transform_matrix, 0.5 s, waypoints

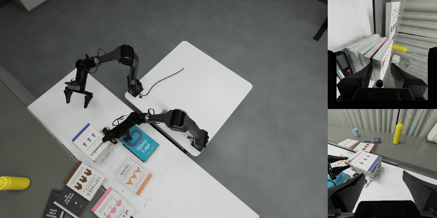R 347 -363 245, 78 38 -50, 44 -90 0, 99. L 371 -113 157, 87 -31 -39, 41 1 91, 46. Camera 338 294 1181, -29 -26 -92, -66 75 0
right matrix: 0.450 0.440 0.777 0.347 0.220 -0.898 0.381 -0.363 0.865 -0.001 -0.501 0.245; gripper: 0.099
left matrix: 0.273 0.409 0.871 0.371 0.952 0.015 -0.305 -0.113 -0.138 0.912 -0.385 0.157; gripper: 0.046

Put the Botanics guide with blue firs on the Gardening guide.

right matrix: 0.451 0.439 0.777 0.347 0.219 -0.898 0.381 -0.362 0.865 -0.001 -0.502 0.245
left matrix: 0.265 0.406 0.874 0.368 0.954 0.020 -0.299 -0.113 -0.139 0.913 -0.383 0.148; gripper: 0.052
